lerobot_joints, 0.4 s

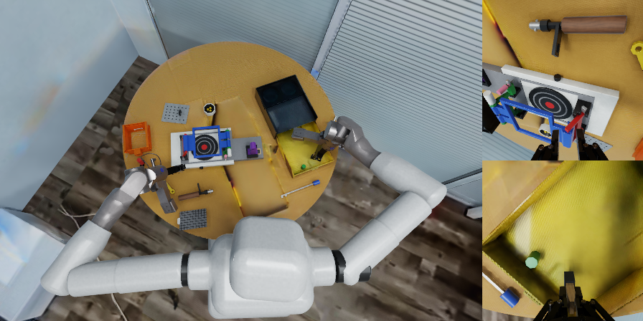R joints 104 51 -126 -91 43 46 49, 436 -283 60, 1 6 -100, 93 -37 -1, 10. L joints -108 94 115 -123 39 -40 -40, 370 286 144, 41 -29 -87, -10 93 -35, 22. Camera 38 52 1227, 31 -1 -95, -2 -100 0
{"right_j1.pos": 104.2, "right_j2.pos": 51.5, "right_j3.pos": -125.7, "right_j4.pos": -90.6, "right_j5.pos": 43.1, "right_j6.pos": 45.7, "right_j7.pos": 49.1, "right_grip.pos": 14, "left_j1.pos": -107.7, "left_j2.pos": 93.8, "left_j3.pos": 114.9, "left_j4.pos": -123.3, "left_j5.pos": 39.1, "left_j6.pos": -40.0, "left_j7.pos": -40.0, "left_grip.pos": 31}

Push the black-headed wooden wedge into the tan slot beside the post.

{"right_j1.pos": 102.8, "right_j2.pos": 53.4, "right_j3.pos": -120.8, "right_j4.pos": -85.0, "right_j5.pos": 51.5, "right_j6.pos": 38.8, "right_j7.pos": 54.2, "right_grip.pos": 0, "left_j1.pos": -107.3, "left_j2.pos": 79.5, "left_j3.pos": 114.9, "left_j4.pos": -108.8, "left_j5.pos": 19.5, "left_j6.pos": -42.3, "left_j7.pos": -37.6, "left_grip.pos": 41}
